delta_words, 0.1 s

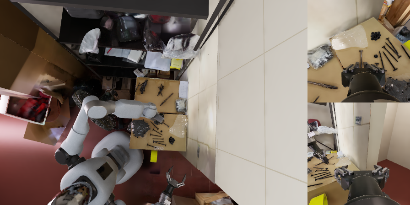R 184 1236 -327, 52 29 81, 84 0 -54, 102. L 75 1355 -2, 37 89 -26, -58 0 -81, 17. Camera 1415, 0 99 12, 100 0 0

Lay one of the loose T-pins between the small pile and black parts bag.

L right 1 down 3 tipaway 0 close 1
